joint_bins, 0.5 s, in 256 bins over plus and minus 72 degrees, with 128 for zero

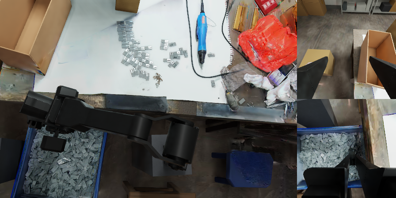R joints 72 106 67 -31 -2 -6, 119 71 37, 6 33 -94, 98 -20 0, 9. L joints 0 69 74 -44 0 1, 350 307 291, 77 0 -64, -1 -100 -1, 85. Camera 16 -80 803, 22 -18 -96, -3 -98 18

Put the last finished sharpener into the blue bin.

121 124 125 123 126 120 126 128 128 128 128 128 128 253
